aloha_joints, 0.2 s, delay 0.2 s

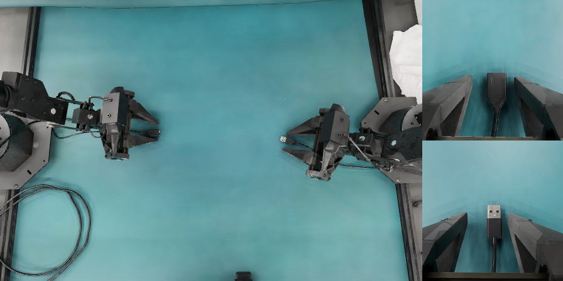R joints 22 1 77 47 -42 -10, -3 -195 20, 21 74 -64, 96 -29 -2, 33. L joints 12 5 66 22 -32 -10, 29 131 15, -4 -76 -65, -100 4 2, 32. Camera -128 -6 676, 20 0 -98, -2 -100 0
[0.204, 0.092, 1.155, 0.379, -0.559, -0.178, 0.57, 0.379, 0.014, 1.349, 0.813, -0.726, -0.182, 0.58]

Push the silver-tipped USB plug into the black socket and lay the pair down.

[0.204, 0.100, 1.154, 0.372, -0.569, -0.173, 0.56, 0.380, 0.034, 1.362, 0.806, -0.739, -0.168, 0.58]
